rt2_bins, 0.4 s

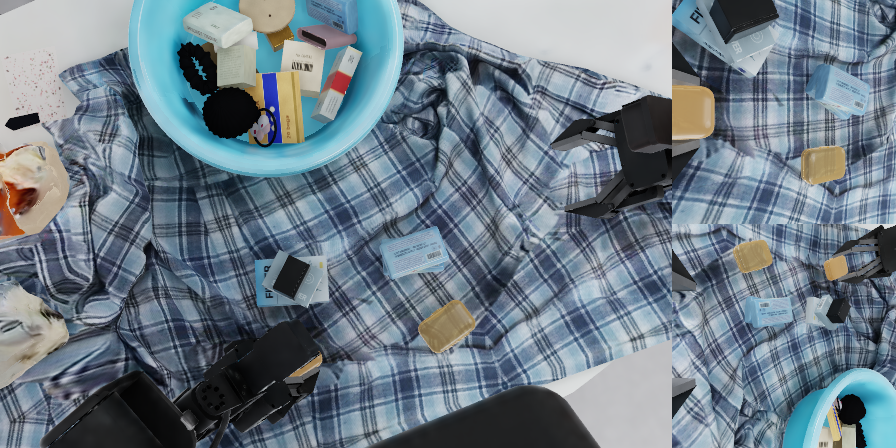R 299 -289 143, 13 69 -71, 98 -18 0, 65. L 215 66 51, 14 -55 -82, -97 -26 1, 41. Camera 153 36 1093, 19 -7 -98, -33 -94 0

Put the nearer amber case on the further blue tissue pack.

0 128 128 128 128 128 128 98 153 63 158 129 129 100 255
